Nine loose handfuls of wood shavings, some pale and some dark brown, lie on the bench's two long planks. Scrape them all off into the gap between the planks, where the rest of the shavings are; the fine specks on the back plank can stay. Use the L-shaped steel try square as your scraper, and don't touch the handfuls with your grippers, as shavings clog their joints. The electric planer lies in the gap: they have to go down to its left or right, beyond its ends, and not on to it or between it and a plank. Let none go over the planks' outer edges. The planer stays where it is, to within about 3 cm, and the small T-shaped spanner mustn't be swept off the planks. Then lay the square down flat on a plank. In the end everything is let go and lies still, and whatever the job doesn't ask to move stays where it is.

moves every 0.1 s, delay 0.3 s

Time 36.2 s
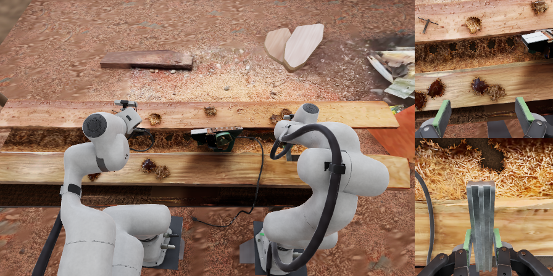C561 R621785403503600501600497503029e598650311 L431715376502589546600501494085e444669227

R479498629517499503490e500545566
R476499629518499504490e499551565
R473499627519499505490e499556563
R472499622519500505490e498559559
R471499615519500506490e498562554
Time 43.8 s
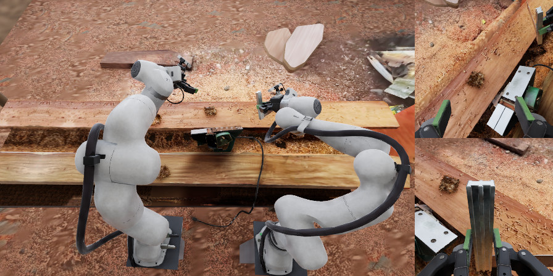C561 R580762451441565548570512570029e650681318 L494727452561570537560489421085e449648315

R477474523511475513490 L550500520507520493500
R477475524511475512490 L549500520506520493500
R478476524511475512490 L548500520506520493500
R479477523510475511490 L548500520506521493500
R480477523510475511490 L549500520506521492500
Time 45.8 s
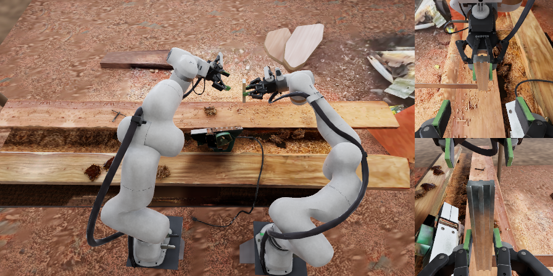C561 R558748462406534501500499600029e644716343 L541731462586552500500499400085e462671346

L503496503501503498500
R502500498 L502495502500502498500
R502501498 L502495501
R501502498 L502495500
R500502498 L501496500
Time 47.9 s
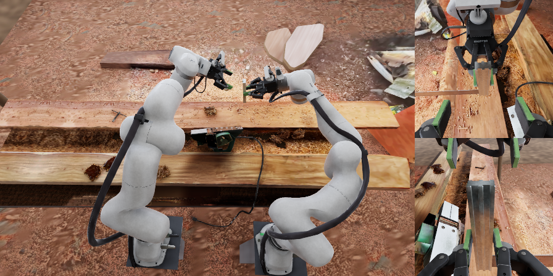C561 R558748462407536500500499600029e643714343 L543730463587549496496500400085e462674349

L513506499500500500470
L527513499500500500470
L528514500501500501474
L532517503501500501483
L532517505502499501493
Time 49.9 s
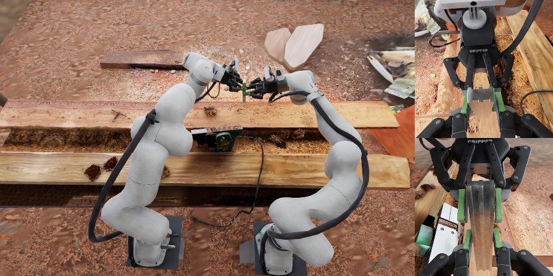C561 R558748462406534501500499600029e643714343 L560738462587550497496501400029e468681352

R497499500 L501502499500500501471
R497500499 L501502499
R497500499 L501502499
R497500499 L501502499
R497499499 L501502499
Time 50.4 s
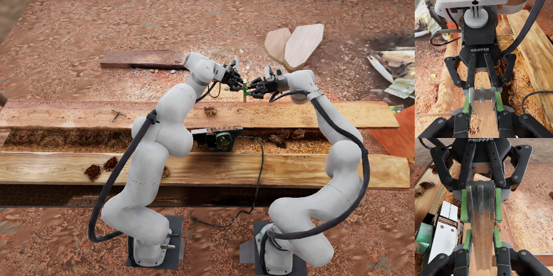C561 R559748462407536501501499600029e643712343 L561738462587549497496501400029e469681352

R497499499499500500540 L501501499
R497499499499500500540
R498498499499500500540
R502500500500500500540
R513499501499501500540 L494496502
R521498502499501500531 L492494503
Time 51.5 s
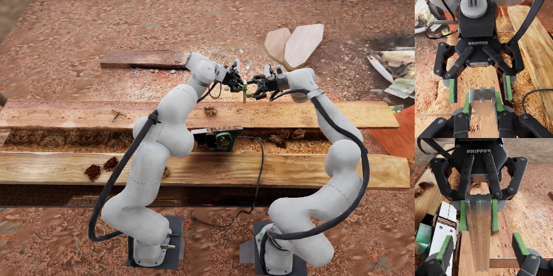C561 R561745463407536502501498600086e643711343 L560742463584555498497501400029e470682352

R546487497 L481547492497493523490
R534493497 L485534493498495516490
R530495497 L486531494498495514490
R526497496 L485530495499495514490
R526497496 L484531495498496514490
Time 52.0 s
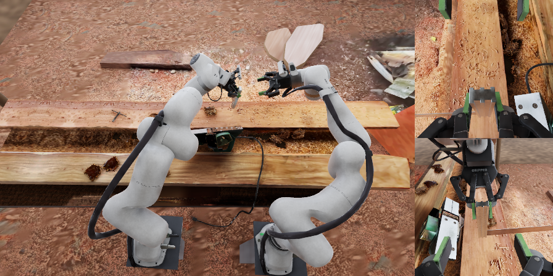C561 R576739463407537502501498600086e645710341 L553758463565576503505500400029e474682350

R522499496 L489523495499497510490
R522500496 L494515495499498505490
R522500496 L496509495
R523500496 L496506495
R519501496 L496505495
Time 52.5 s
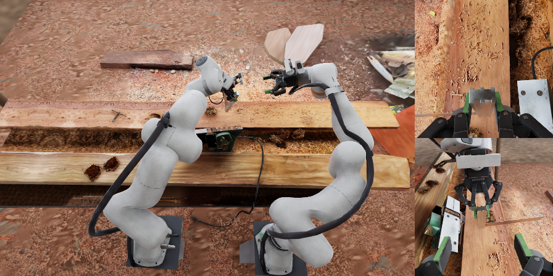C561 R581736463407537502501499600086e645709341 L550765463554584505510500400029e477683349

R518502496 L497505495
R517503496 L498504495
R518503496 L499502495
R517503496 L499500496
R516503497 L499498497
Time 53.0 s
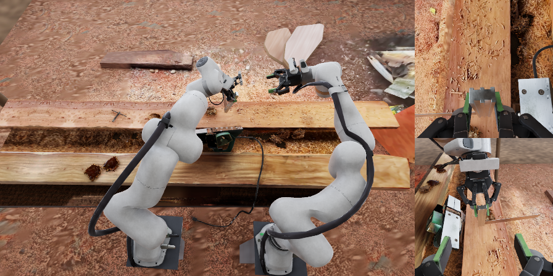C561 R585735463407537502501499600086e645709341 L549767463554584505511500401029e478683349

R516504497 L499497498
R514505497 L499496498
R512506496 L499497498
R511507496 L499498498
R510507496
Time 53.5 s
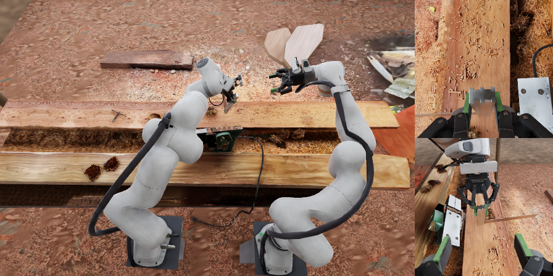C561 R588733463407537502501499600086e644709341 L549767463553584505511500401029e478682348

R510507496
R510507496
R509507497
R507508498
R504507499
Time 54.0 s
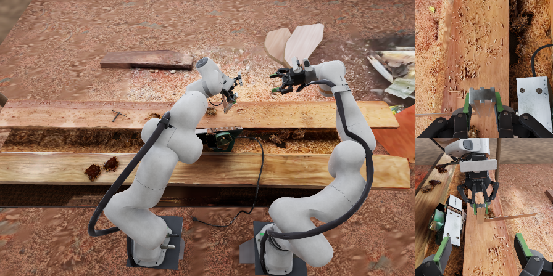C561 R589733462407537501500499600086e644709341 L548767462553584505511499401029e478682348

R502506499
R501504499
R500501499
hold
hold
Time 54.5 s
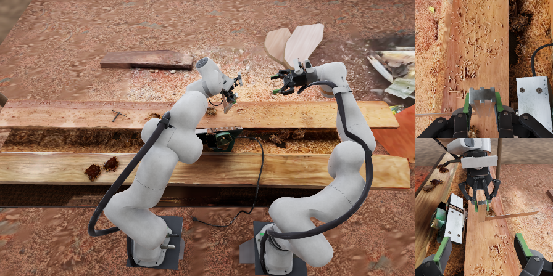C561 R590735462406535500500499600086e645710341 L548767462553584505510500401029e478682348

hold
hold
hold
hold
hold
hold
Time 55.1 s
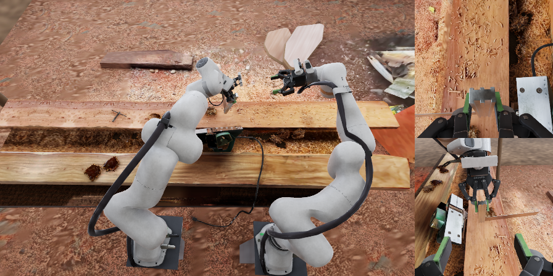C561 R590735462406535500500499600086e645711341 L548767462553584505510500401029e478682348

hold
hold
hold
hold
hold
hold
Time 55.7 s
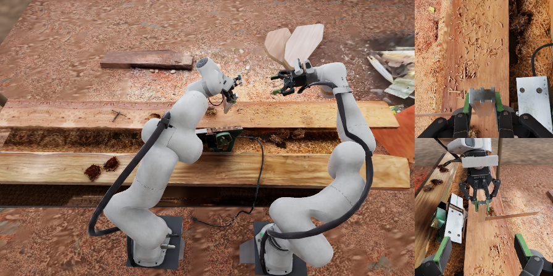C561 R590735461407536500500499600086e645711341 L548767462553584505510500401029e478682348

hold
L500511502
L498522503
L492530504
L486536505501499499490
L478529504
L472520501
L464510498
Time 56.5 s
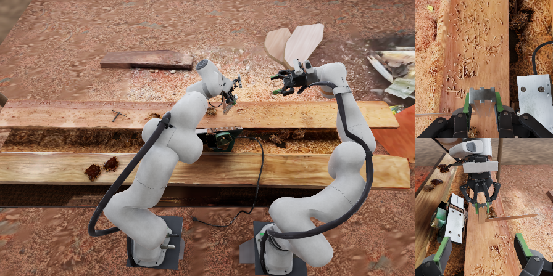C561 R590735461407535500500499600086e645711341 L547773462553585505510500400029e477683349

L459503495
L458497491
L457494488500499497490
L456493486500499497490
L455494485
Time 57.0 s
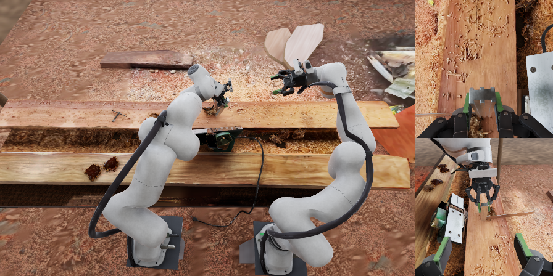C561 R590735461407535500500499600086e645711341 L533780464552585506510500401029e473682350

L454495484
L453495484
L454495483
L454494483
L455494483499498497490
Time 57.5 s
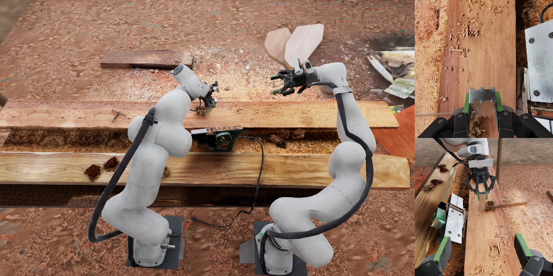C561 R590735462407536500500499600086e645710341 L515779462553585506511501401029e466676349

L456494484499497497490
L458494486499489497490
L460494488499482497490
L460494489499476498490
L460494487499473499490
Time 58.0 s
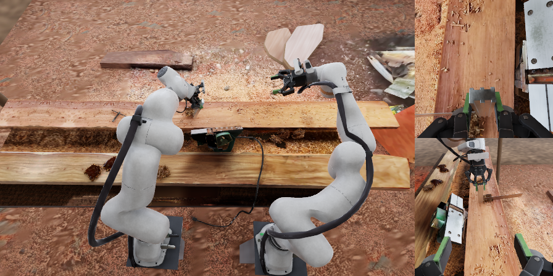C561 R590735462407536500500499600086e645710341 L497779460553585508514501401029e460671347

L459494484499470499490
L459494481499470499490
L459494478499469499490
L460494475499469498490
L462493472499469498490
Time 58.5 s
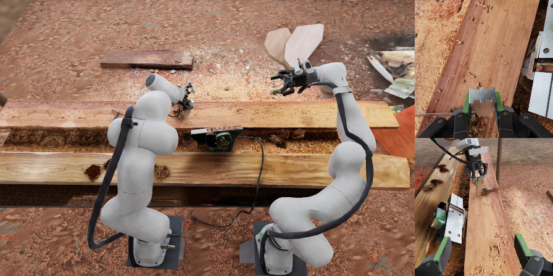C561 R590735462407536500500499600086e645710341 L482779459548584524543501410029e456665342

L463493469499469499490
L465493467499469499490
L467493465500469499490
L470493462500471498490
L472493460500472498490
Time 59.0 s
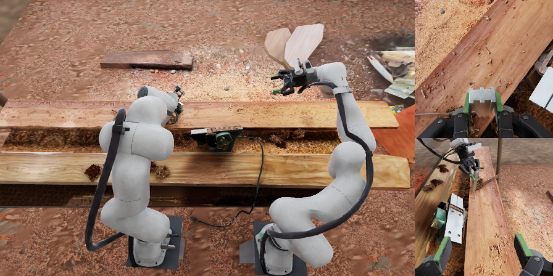C561 R590735462407536500500499600086e645710341 L467779452536584540573501431029e454658334

L475492455500479498490
L479492452500486498490
L481491451500491498490
L483481454501495499490
L484472458501497499490
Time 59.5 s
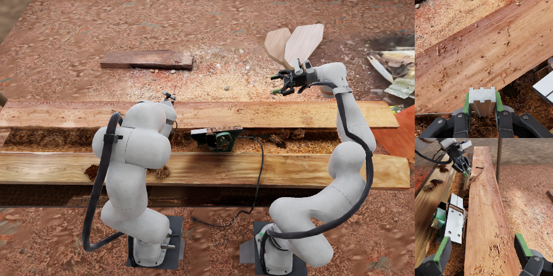C561 R590735462407536500500499600086e645710341 L455780439523584549590501456029e452653325

L490459467501496499490
L495451473500494498490
L504460475497489498490
L508473478497487498490
L511485477496485499490
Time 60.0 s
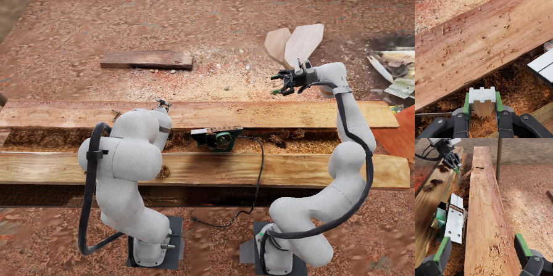C561 R590735462407536500500499600086e645710341 L450773427520585549591502459029e448647313

L511493479496485499490
L515497477494480499490
L518498474493476499490
L521498470492472500490
L524499465490469500490e520497467
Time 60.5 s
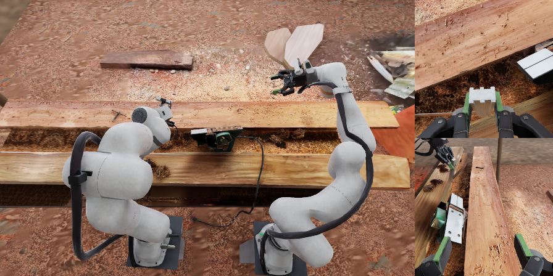C561 R590735462407536500500499600086e645710341 L455767420513588546596500472029e445644301

L525500460489466500490e523498464
L523500457488465500490e524499463
L519499456488465500490
L516498458490466499490
L512497461491469499490
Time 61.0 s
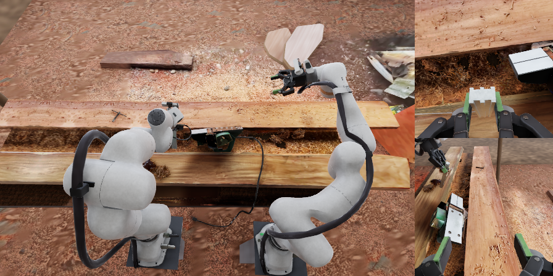C561 R590735462407536500500499600086e645710341 L465769409502593537600498501029e449643294

L510497466492472498490
L508496474494477498490
L508496479496481498490
L509496482496483497490
L509496484497485497490
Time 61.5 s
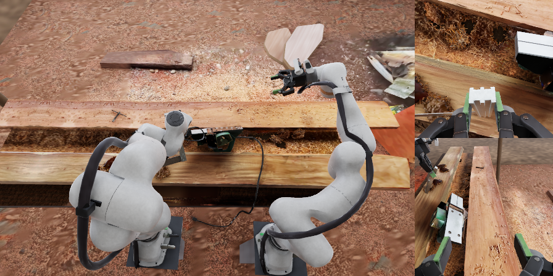C561 R590735462407536500500499600086e645710341 L471771394492597523594500535029e454643285

L509495486497487497490
L510495488498489498490
L510495489498490498490
L509494492499492498490
L509494493499492498490
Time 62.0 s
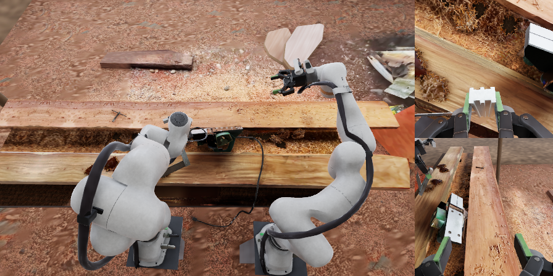C561 R590735462407536500500499600086e645710341 L473772388490598517588501548029e456644282

L509494492499492498490
L509495492498492498490
L509494494499494498490
L507494496500495498490
L507493498500496498490
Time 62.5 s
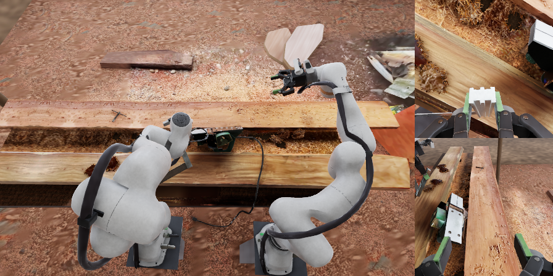C561 R590735462407536500500499600086e645710341 L474772385489598514584501554029e456644281

L506494498500496498490
L506494498500496498490
L506494498500497498490
L505494499
L503495500
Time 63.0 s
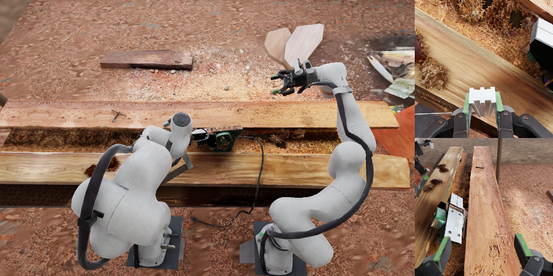C561 R590735462407536500500499600086e645710341 L475772384490599513583501556029e456644280

L501496501
L500498502
hold
hold
hold
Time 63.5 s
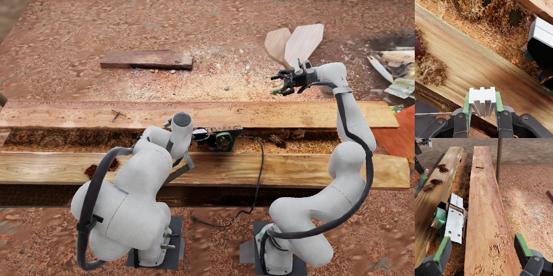C561 R590735462407536500500499600086e645710341 L476770383490599513582500557029e456644278

L501501501
L501501501
L499512500
L497523499
L494533500
L491540501500500500490
L486540508
L483536514
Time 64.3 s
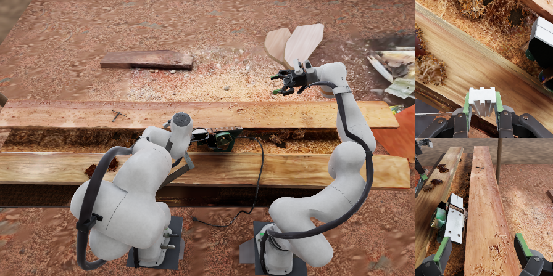C561 R590735462407536500500499600086e645710341 L476773383491599512582500558029e456644281

L478527525
L476518534
L481511534
L481507539
L479506541
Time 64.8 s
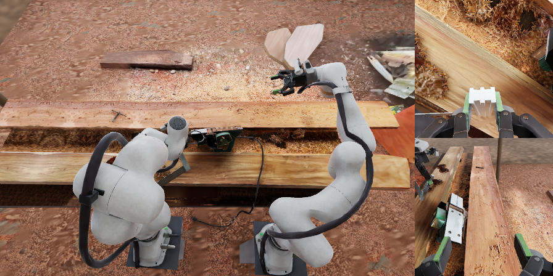C561 R590735462407536500500499600086e645710341 L468783387490599511581502558029e453643294

L476506543
L485506540501507499490
L495507535501514499490
L505507534500522499490
L509506535500526499490
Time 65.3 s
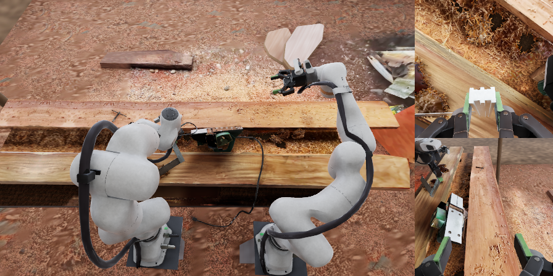C561 R590735462407536500500499600086e645710341 L459783400490599513581501558029e448645305

L501506541500520499490
L492506547500513499490
L484507550500507499490
L481507552500505499490
L481508552500504499490
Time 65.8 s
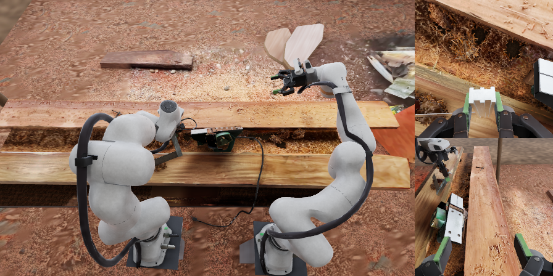C561 R590735462407536500500499600086e645710341 L461783412493599515592501539029e443647314

L482508552499503499490
L483507552499503499490
L483505553500503500490
L485494547500503500490
L488484541500503500490
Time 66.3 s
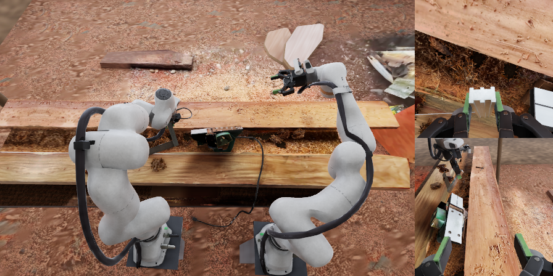C561 R590735462407536500500499600086e645710341 L454783429494599514593500538029e438652325

L488473525500503500490
L488465510
L482473490
L475481474500501499490
L469489463
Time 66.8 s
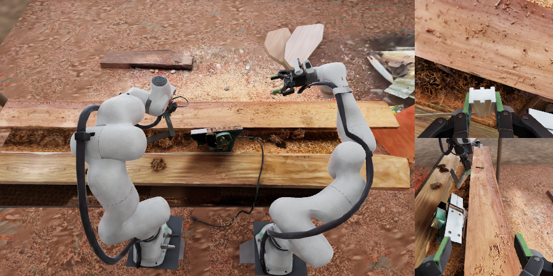C561 R590735462407536500500499600086e645710341 L449777442494599514593501537029e434655330

L467495455500500500490
L467497453
L469498454502500501490
L469498454
L469498454503500501490
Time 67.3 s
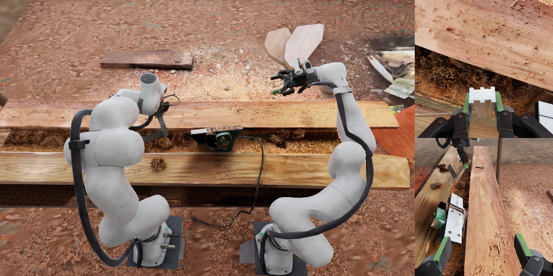C561 R590735462407536500500499600086e645710341 L437773434495599512592500539029e435651323

L468498455503500501490
L467498455503499502490
L466498455503499502490
L466498455503500502490
L466498455503500502490
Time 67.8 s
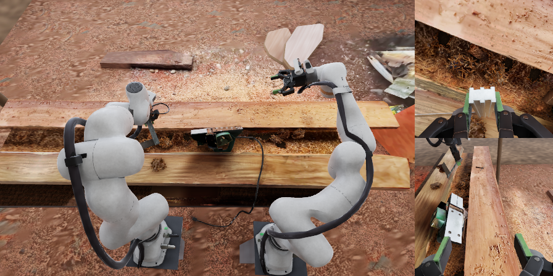C561 R590735462407536500500499600086e645710341 L425773420495599512591500541029e437647313

L465498455503500502490
L465498456502500503490
L465498456502500503490
L466499457503499503490
L466499457503499502490
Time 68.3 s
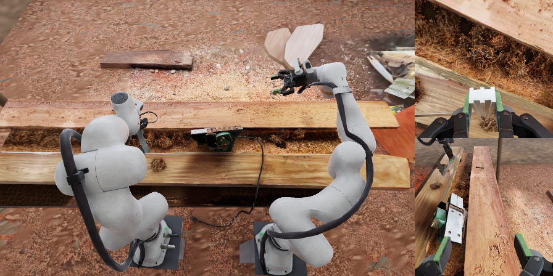C561 R590735462407536500500499600086e645710341 L412773406495599512590499543029e441644304

L466499457503500502490
L466499456502500503490
L467499457502500503490
L471507462502500503490
L475515468502500503490
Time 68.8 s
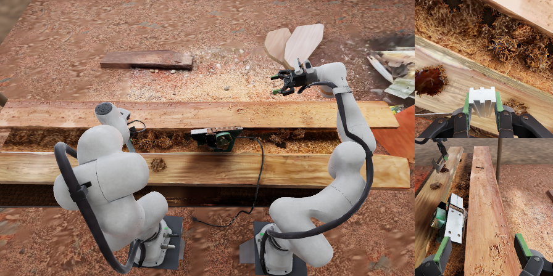C561 R590735462407536500500499600086e645710341 L399774393495599512589499546029e443643298

L482525480502500502490
L488532490
L488532505
L486530516
L479522528501502502490
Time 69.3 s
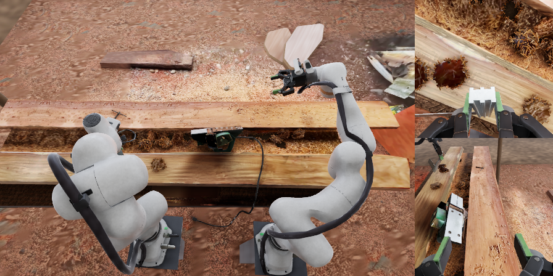C561 R590735462407536500500499600086e645710341 L391778383494599513588499548029e442643297

L474514539
L474509540
L475507541501502501490
L477508540500504500490
L487508536499512500490
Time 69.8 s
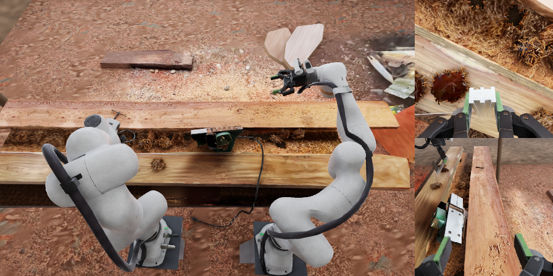C561 R590735462407536500500499600086e645710341 L386783391493599514588500547029e434645305

L495507533499519500490
L505507530499525500490
L510506528499528500490
L508505534500524500490
L503504542500519500490
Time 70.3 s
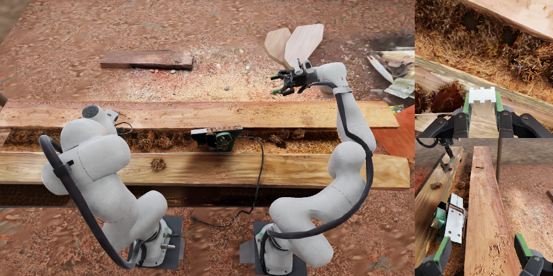C561 R590735462407536500500499600086e645710341 L383784404495599515594500534029e427648313

L499504542500513500490e485515526
L495504546500509500490e484517529
L494505549499506500490
L492504549499504500490
L491505537499503500490
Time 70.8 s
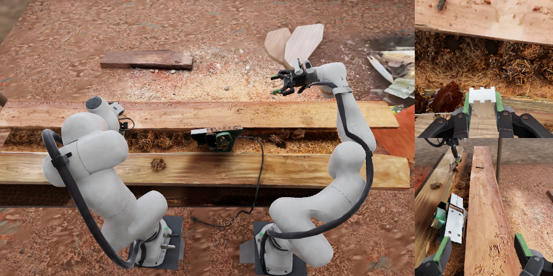C561 R590735462407536500500499600086e645710341 L386783417498599516599500513029e424652319

L490494529
L490482522
L492471516
L494465511
L497475505
